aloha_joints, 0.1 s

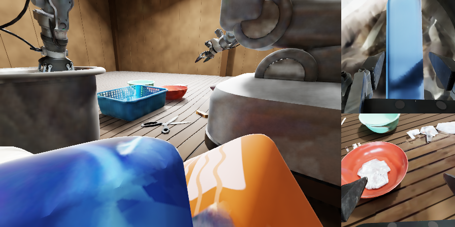R joints -109 51 48 119 51 -19 16, 382 -437 292, 80 -15 -58, -19 -98 -1, 101. L joints -39 -31 120 -83 -120 18 -10, 517 451 215, 38 1 -93, 0 -100 -1, 62. Camera -153 670 330, 55 -76 -35, -81 -59 0
[-0.673, -0.549, 2.096, -1.448, -2.091, 0.308, -0.167, 0.61, -1.903, 0.892, 0.832, 2.077, 0.897, -0.339, 0.286, 1.00]

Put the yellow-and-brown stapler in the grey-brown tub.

[-0.680, -0.545, 2.098, -1.454, -2.092, 0.314, -0.171, 0.62, -1.903, 0.892, 0.832, 2.077, 0.897, -0.339, 0.286, 1.00]
